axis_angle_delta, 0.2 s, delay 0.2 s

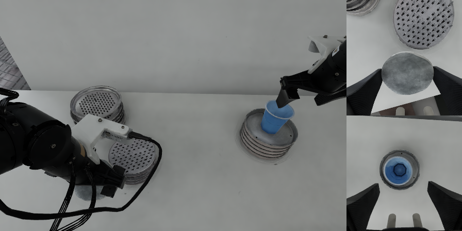R 380 -260 191, 31 3 -95, 9 -100 -1, 92. L 232 200 95, 26 -3 -97, -30 -95 -5, 88. Camera 23 48 496, 70 -3 -71, -1 -100 3

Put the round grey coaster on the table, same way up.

right position: 0.0 0.0 0.0
left position: -2.5 -0.9 -3.3; rotation: 0.15 0.71 -0.69 10.8; gripper: 7.7
